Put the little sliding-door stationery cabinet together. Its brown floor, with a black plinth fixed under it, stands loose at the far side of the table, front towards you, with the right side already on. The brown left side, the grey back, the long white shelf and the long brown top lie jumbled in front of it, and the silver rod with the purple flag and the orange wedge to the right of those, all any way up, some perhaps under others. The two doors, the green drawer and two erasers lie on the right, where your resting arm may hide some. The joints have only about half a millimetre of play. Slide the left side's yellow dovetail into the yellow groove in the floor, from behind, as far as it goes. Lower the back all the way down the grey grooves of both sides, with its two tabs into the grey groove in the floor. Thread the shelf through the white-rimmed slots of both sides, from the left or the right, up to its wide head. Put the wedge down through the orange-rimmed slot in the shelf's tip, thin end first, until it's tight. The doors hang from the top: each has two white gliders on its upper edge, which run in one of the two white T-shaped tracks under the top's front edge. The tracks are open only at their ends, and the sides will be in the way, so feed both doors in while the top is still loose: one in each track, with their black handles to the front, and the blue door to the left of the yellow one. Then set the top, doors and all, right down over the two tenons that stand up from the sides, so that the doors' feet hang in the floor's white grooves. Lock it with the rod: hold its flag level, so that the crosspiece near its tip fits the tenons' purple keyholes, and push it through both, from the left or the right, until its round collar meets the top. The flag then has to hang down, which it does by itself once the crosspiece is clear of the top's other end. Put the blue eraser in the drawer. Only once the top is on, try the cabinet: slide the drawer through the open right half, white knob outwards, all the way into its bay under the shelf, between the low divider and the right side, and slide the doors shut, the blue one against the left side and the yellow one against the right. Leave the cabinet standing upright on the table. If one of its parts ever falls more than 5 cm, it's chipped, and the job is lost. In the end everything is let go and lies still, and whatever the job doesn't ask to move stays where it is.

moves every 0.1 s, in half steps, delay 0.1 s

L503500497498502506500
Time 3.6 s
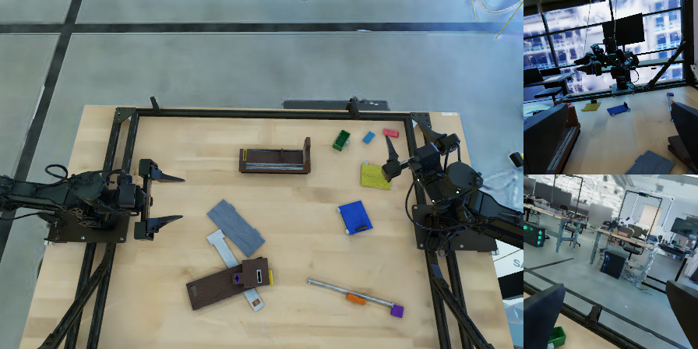C565 R587704378464497593590471533080 L452703329600494500501517401080

L507500495494502511500
L516500487491504521500
L525500479487504531500
L536502472484504539500
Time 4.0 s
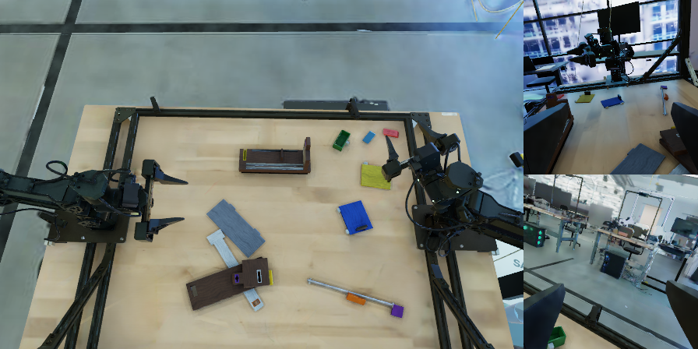C565 R587704378464497593590471533080 L454703327600504498497513401080

L544508469484502541500
L550518464486500543500
L554524459487500541500
L558536455489498542500
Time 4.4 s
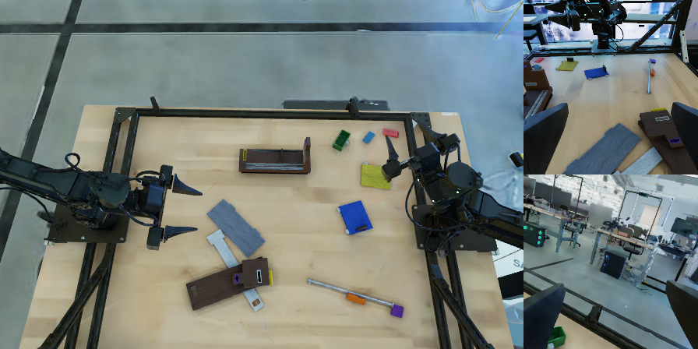C565 R587704378464497593590471533080 L463706321595532495494501400080

L561542451491496542500
L560552446495494540500
L560562446497492539500
L558578442498490540500
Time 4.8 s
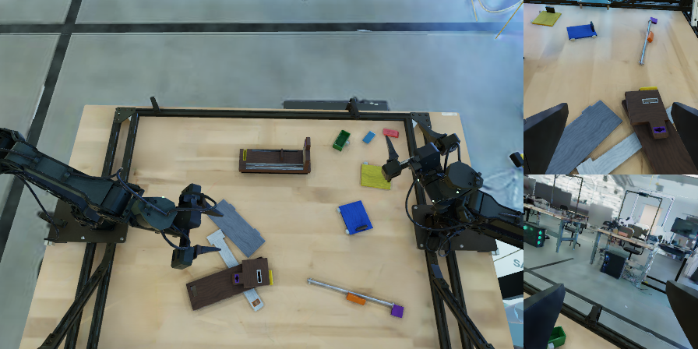C565 R587704378464497593590471533080 L475717311581559496498495400080

L554586441501490540500
L544590443503490534500
L535594448506490531500
L523572462505494522500
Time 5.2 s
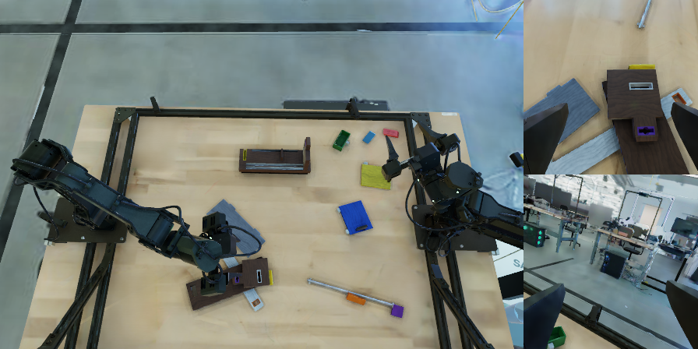C565 R587704378464497593590471533080 L484735300563578502506497400080

L513548475503496515500
L506522489501498506500
L501506496
hold
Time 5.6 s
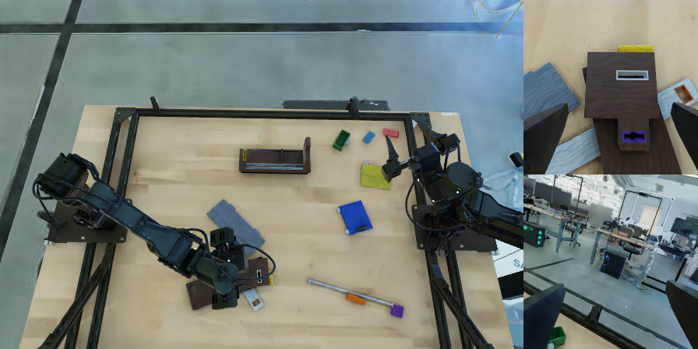C565 R587704378464497593590471533080 L486743295556583505509499400080

hold
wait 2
L506508499
L510514500
L520524498
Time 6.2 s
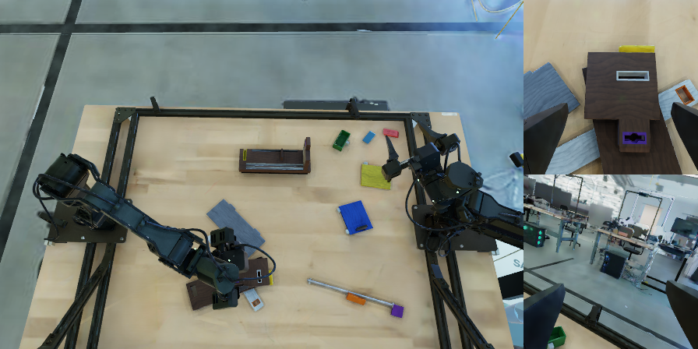C565 R587704378464497593590471533080 L486744295556583505510499400080

L525530498501498498500
L524532499
L521526499
L514516501
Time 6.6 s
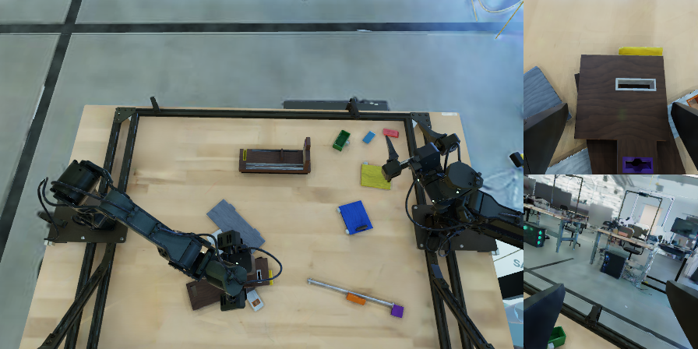C565 R587704378464497593590471533080 L491750295556583506511500401080

L510510500
L504504498
hold
L500500500500500500476
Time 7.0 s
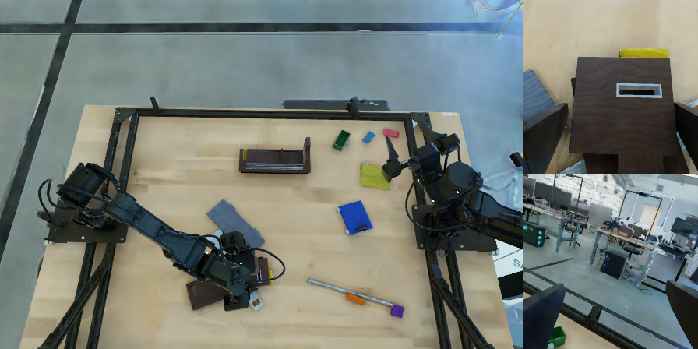C565 R587704378464497593590471533080 L492752296556583506511500401080

L500498500500500500476
L501500498500500500483
L500500500500500500483
L500500500500500500483
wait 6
L500500500500500500514
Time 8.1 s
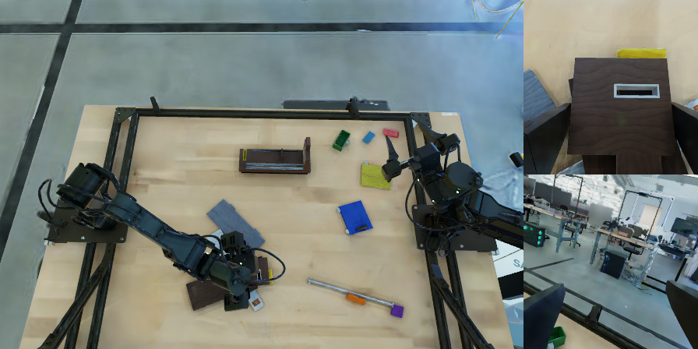C565 R587704378464497593589471533080 L492752296556583506511500401074

L500500500500500500507
L500500500500500500506
hold
hold
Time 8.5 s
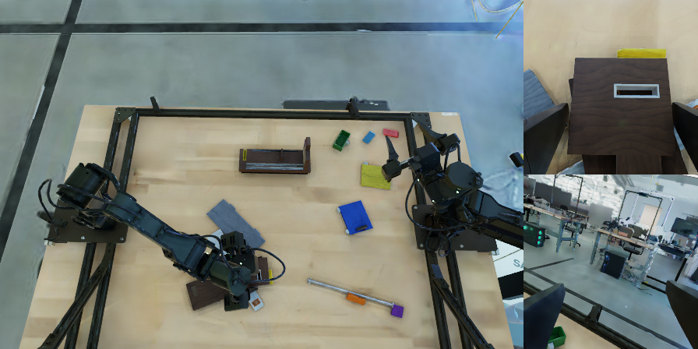C565 R587704378464497593589471533080 L492752295556583506511500401079

hold
L496492499
L488484498
L474464497
L463452498
L466456498
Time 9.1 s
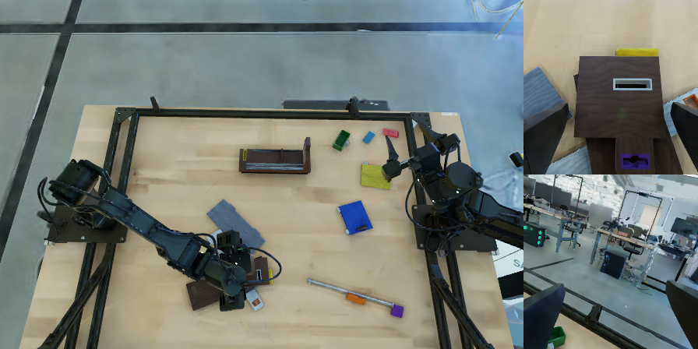C565 R587704378464497593589471533080 L489747295556583506510500401079

L473464498
L486482499
L497494500
hold
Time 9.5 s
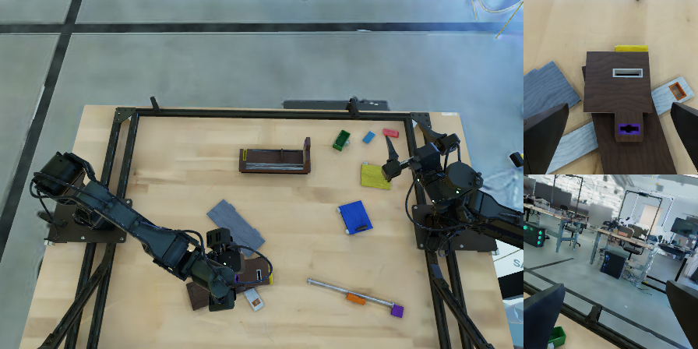C565 R587704378464497593589471533080 L485741294556583506510500401079

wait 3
L506510502
L512518502
L523532503499498502500
L532544503
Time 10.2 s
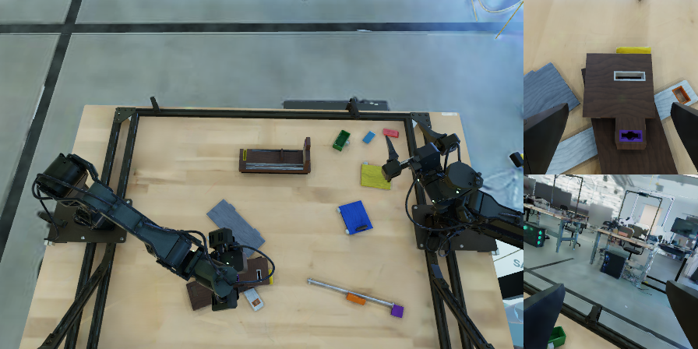C565 R587704378464497593589471533080 L487743295556583506511500401079

L530542504
L524536502
L517522501
L509514502
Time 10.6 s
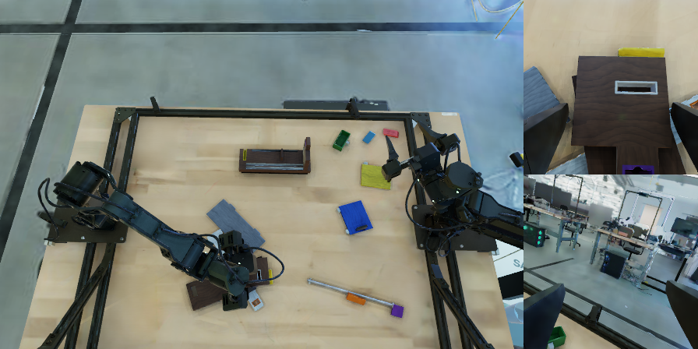C565 R587704378464497593589471533080 L491751296555583506512499401079

L503504500
hold
L500502500500500500477
L500500500500500500477
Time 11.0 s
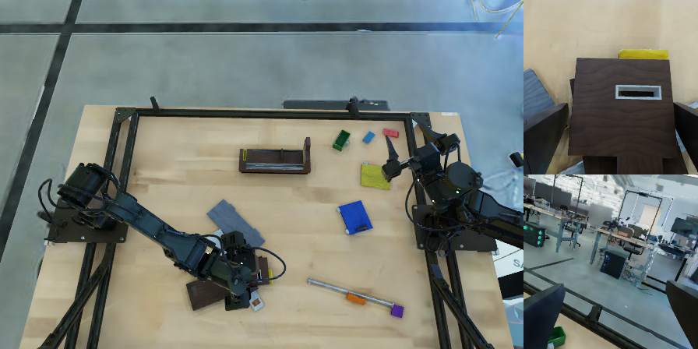C565 R587704378464497593589471533080 L492752296556583506512499401076

L500500500500500500483
L500502500500500500483
L500500500500500500483
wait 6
L500500500500500500514
L500500500500500500507
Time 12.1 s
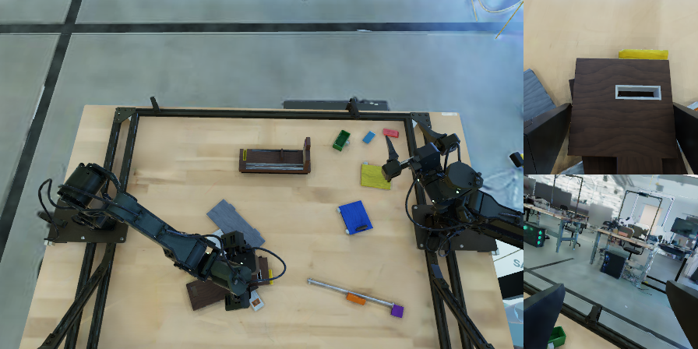C565 R587704378464497593590471533080 L492752296556583506512499401074

L500500500500500500506
hold
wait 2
L494492501
L488484498
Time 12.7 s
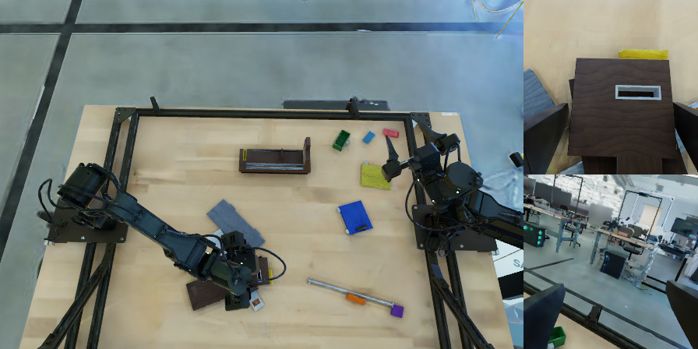C565 R587704378464497593590471533080 L492752296556583506512499401079

L474464497
L464450496
L468452497
L473462498
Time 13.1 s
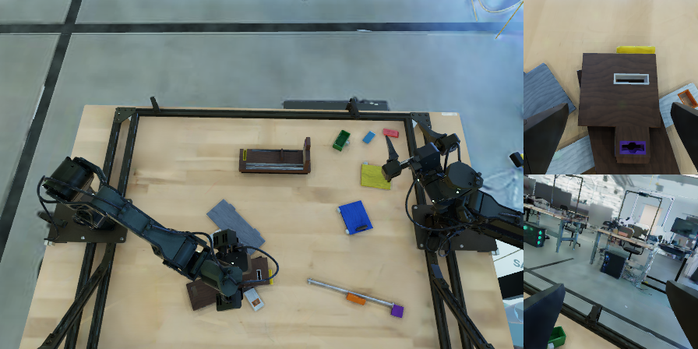C565 R587704378464497593590471533080 L487745295556583506511500401079

L484482500
L496494499
hold
hold
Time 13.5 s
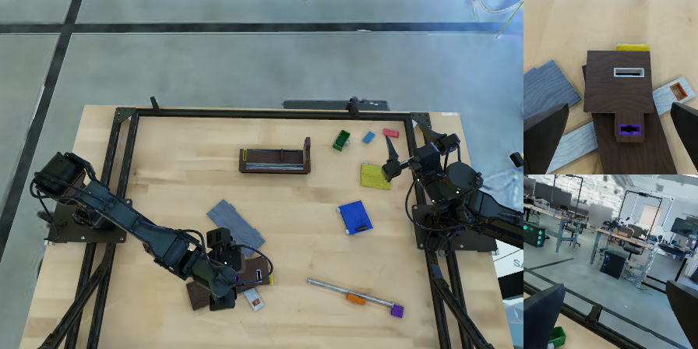C565 R587704378464497593590471533080 L485741295556583506511500401079

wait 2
L507506501
L513516503
L525532505
L532544503
L532544503
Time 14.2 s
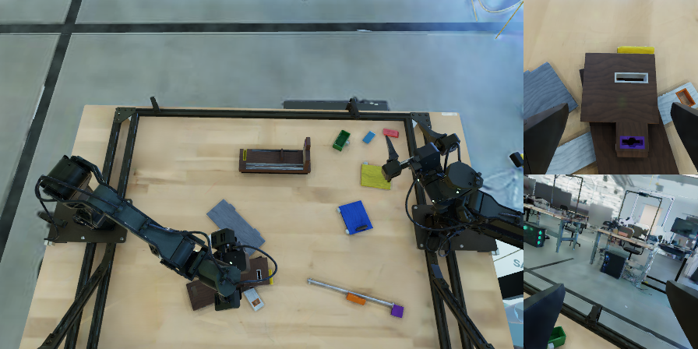C565 R587704378464497593590471533080 L488746295556583506512499401079

L526536503
L516522500
L508512499
L504504501
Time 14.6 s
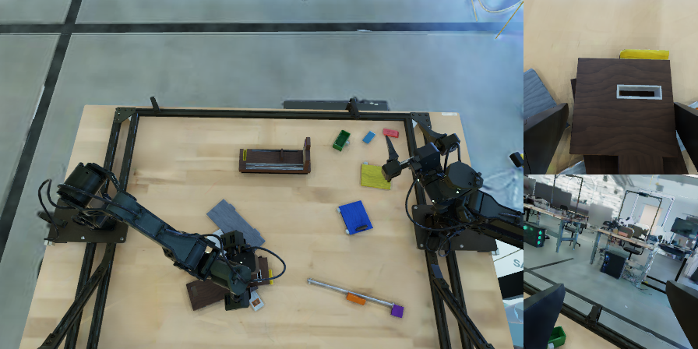C565 R587704378464497593590471533080 L492752296556583506512499401079

hold
L500502500500500500477
L498502499498500499477
L498500499498500499483
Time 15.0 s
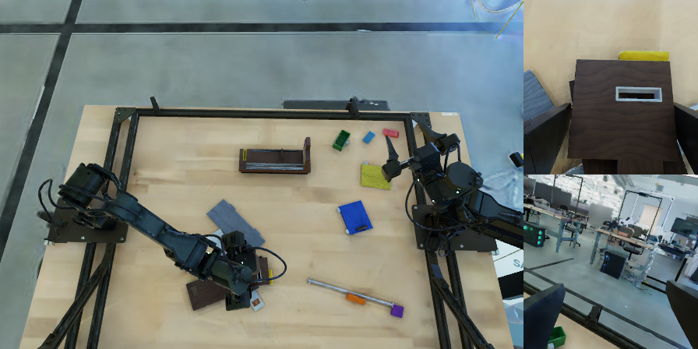C565 R587704378464497593590471533080 L493752296556583506512499401074

L500500500500500500483
L500502500502500501483
hold
hold
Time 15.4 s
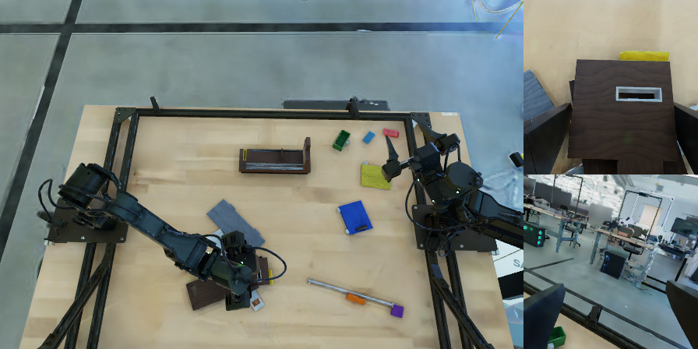C565 R587704378464497593590471533080 L493752296556583506512499401074

hold
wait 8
L500500500500500500514
L500498500498500499507
L500500500500500500505
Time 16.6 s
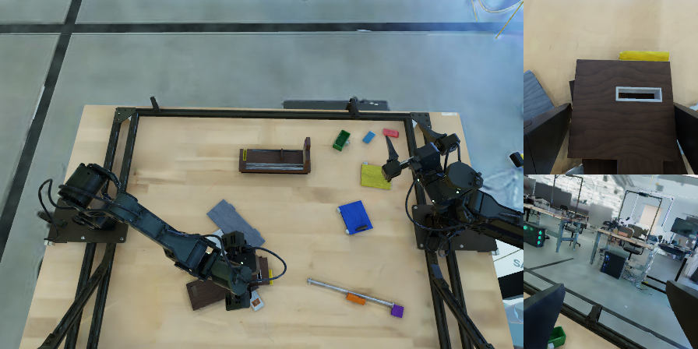C565 R587704378464497593590471533080 L493752296556583506512499401076

hold
hold
hold
L494492501
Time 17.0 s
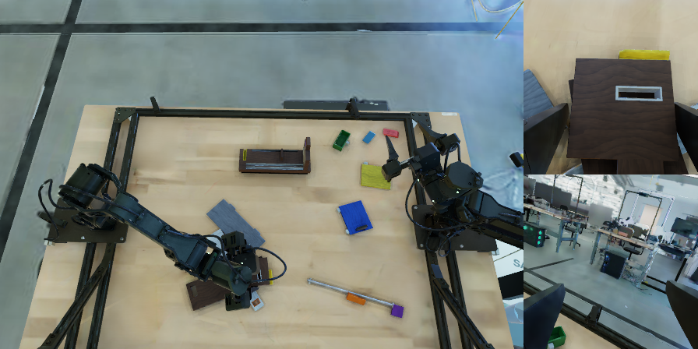C565 R587704378464497593590471533080 L493753296556583506512499401079

L488482498
L474464497
L464450496
L466454498
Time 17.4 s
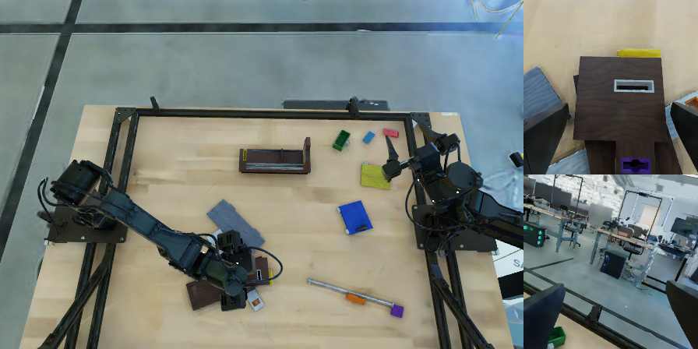C565 R587704378464497593590471533080 L490747295556583506511499401079

L473462498
L486482499
L496494499
hold
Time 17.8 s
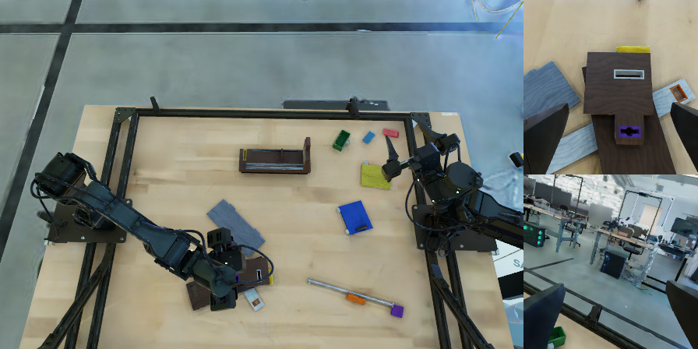C565 R587704378464497593590471533080 L485741295556583506511499401079

hold
L504506501
L510514500
L519528502
L524536502
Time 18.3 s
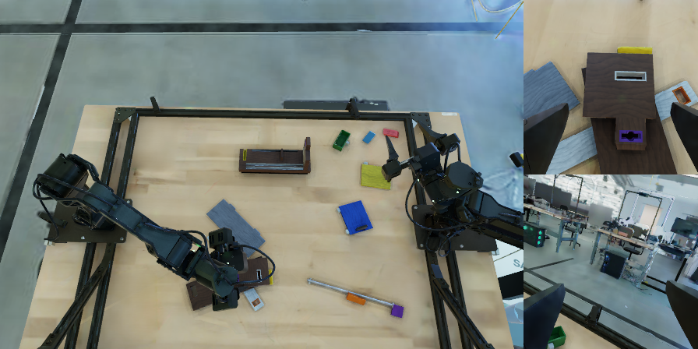C565 R587704378464497593590471533080 L487743295556583506512499401079

L526532503
L522528502
L513518500
L508510499
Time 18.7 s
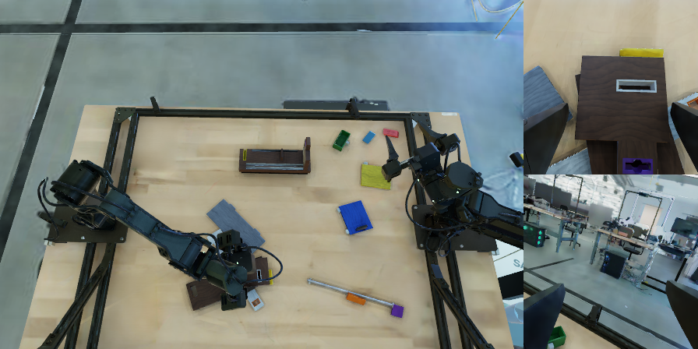C565 R587704378464497593590471533080 L491750296556583506512499401079

L504504498
hold
L500502500497500500477
L499500502497500500477
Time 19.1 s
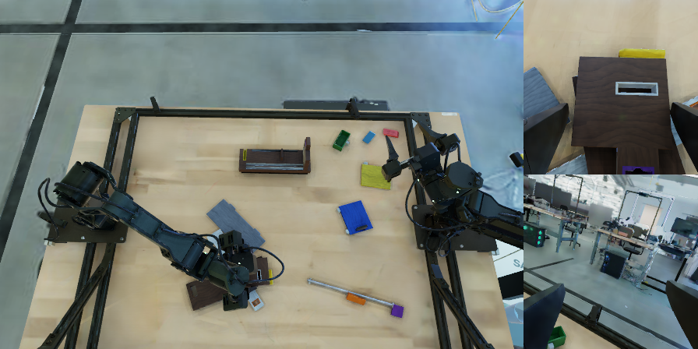C565 R587704378464497593590471533080 L491751296556583506512499401075

L499502502500500500486
L500502500500500500487
L500500500500500500487
L500500500500500500487
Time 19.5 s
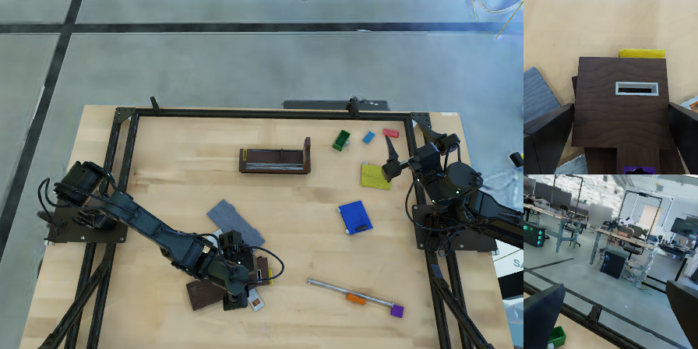C565 R587704378464497593590471533080 L491751296556583506512499401070

hold
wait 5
R493494499496498502460 L500492500
R487488497493496505460 L500486500
R468476497487490510460 L501470511493492499490
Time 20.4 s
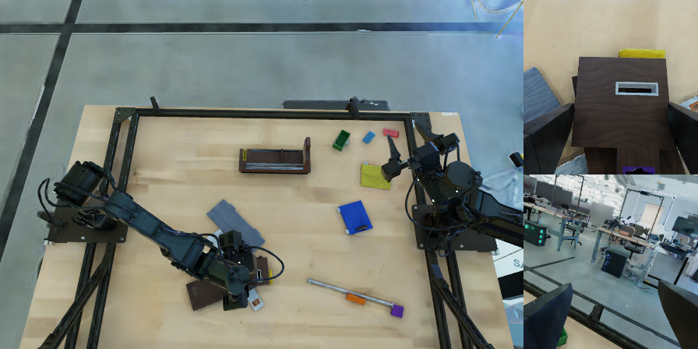C565 R586704377463499593589472535058 L491750296556583506512499401070

R453468498481486510460 L501460524486484499490
R431462495476484514464 L499456551469466500490
R417466497472484516480 L496460574458452501490
R404474497469486516500 L488470594448438501490
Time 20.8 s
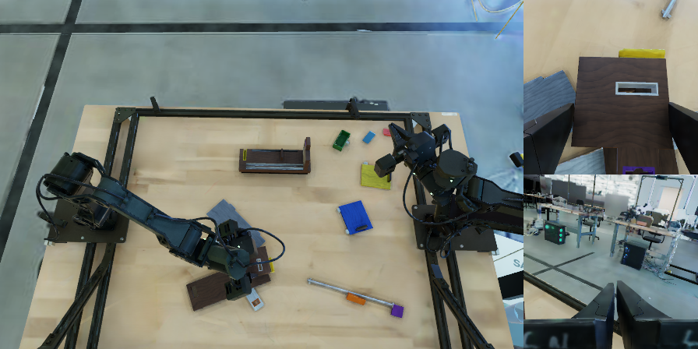C565 R575698377455508589587484546001 L491743303555583503528485405070

R396482497469488513500 L484476598443432500490
R384496493468488510500 L478480599440428497490
R380504492467490512500 L474480595439428496490
R371522487466492510500 L466480589439430496490
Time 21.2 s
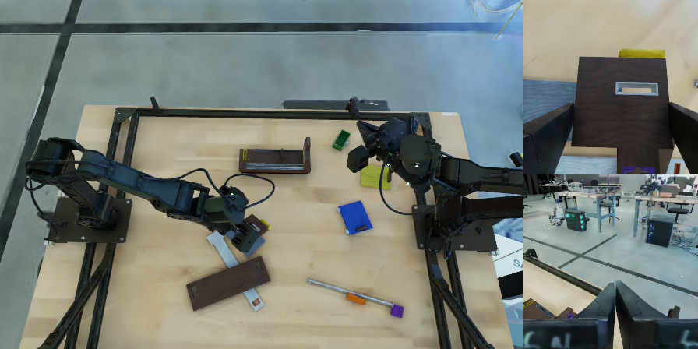C565 R553696376447524581584502554000 L488738322556583499567454442070

R368532485467494509500 L464478585439430496490
R370550479468496507500 L471484582439430496490
R373562476468498507500 L481486580438432493490
R379576471469500506500 L503486585438432490490
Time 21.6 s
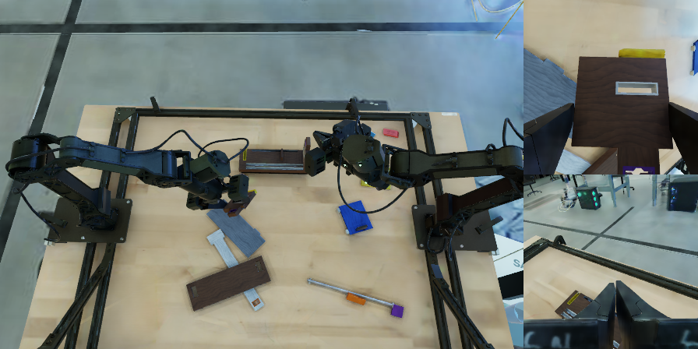C565 R527705372443539572582519555000 L482734339560579494580440504070

R385584467471500504500 L519488591436432489490
R393594464472502503500 L527490600436432489490
R400600462472504503500 L526490607435434488490
R411608463473504501500 L519490616433436487490
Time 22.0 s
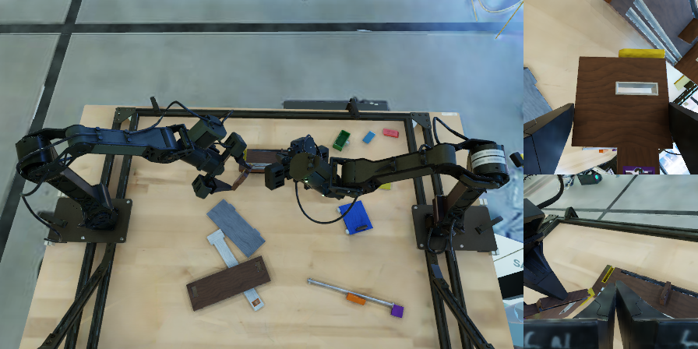C565 R505723365443551564582532548000 L485732358569572493558450564070

R420612465476504501500 L512490621433436484490
R430602481482504500500 L500494619437442485490
R437592498486504501500 L491500615440446485490
R456564513492502501500 L489510586456462487490
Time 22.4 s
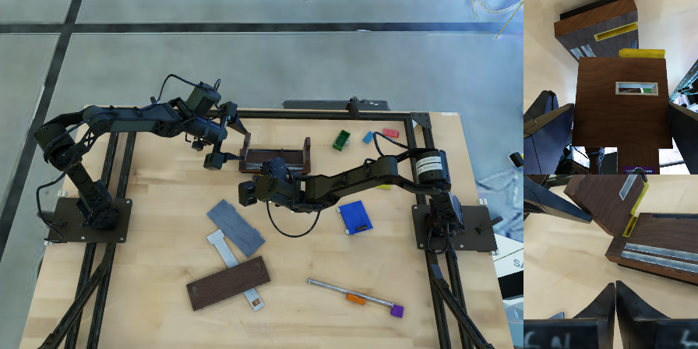C565 R490745359445560557583539540000 L487731382579562496517484597070

R472540518 L490518562469474490490
R487516513 L497520526487490494490
R495504503 L501516508
L501510498
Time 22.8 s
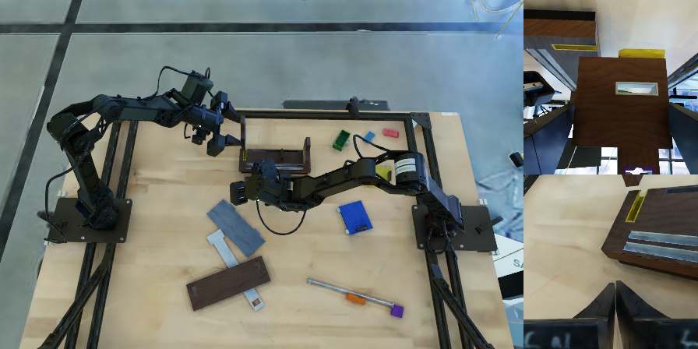C565 R486752362445562556584540538000 L485734392582557499500502600070

hold
hold
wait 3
R499498504 L501502496
R499498507 L500506490
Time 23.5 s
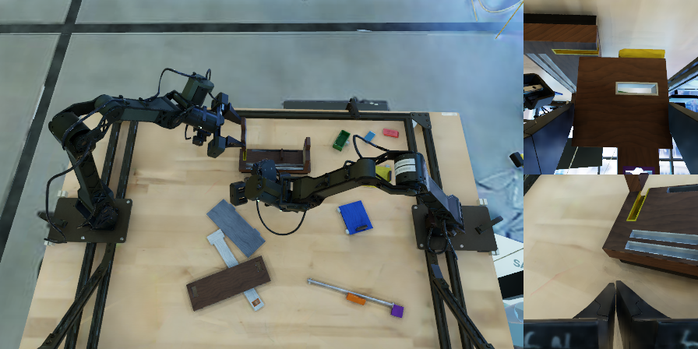C565 R485752362445562556583540538000 L485735392582557499501502600070

R501496514 L501508486
R502496520 L504508483
R501498521500498497500 L503506487
R500498518 L502504491
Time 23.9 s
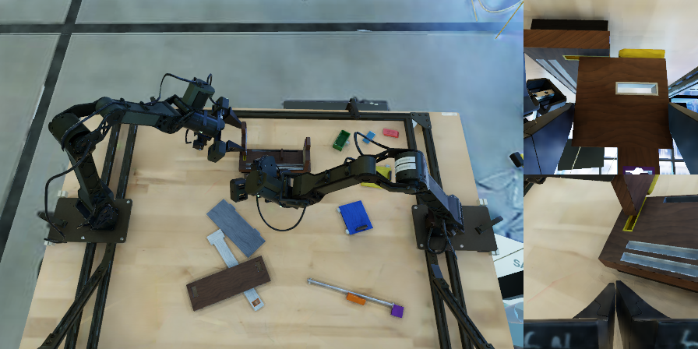C565 R485752365445562556584539538000 L486737389582557498501501600070

R500496513 L501502496
R502500507
R502500504
hold
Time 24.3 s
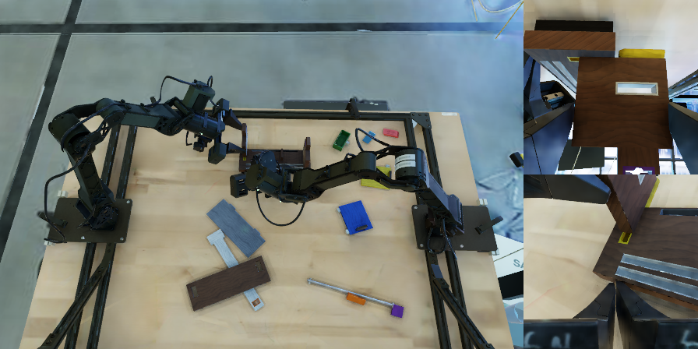C565 R486752367445563556584539539000 L486737388582557499501501600070

hold
hold
hold
hold
hold
L499500502
hold
L497500503
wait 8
L501500498
L503498500
hold
hold
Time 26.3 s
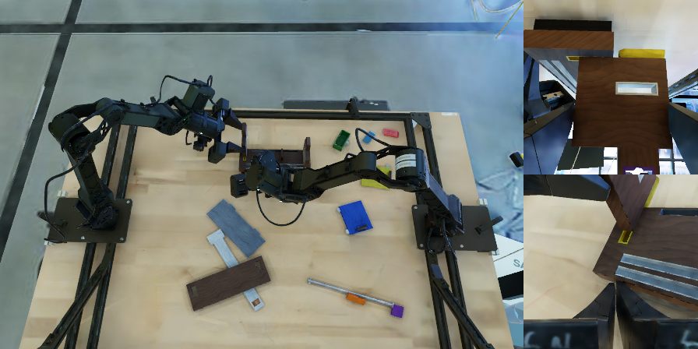C565 R486752367445563556584539539000 L486737389583556499501501600070

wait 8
L498502499
L498500496
L499504489
L500502484
L500502482
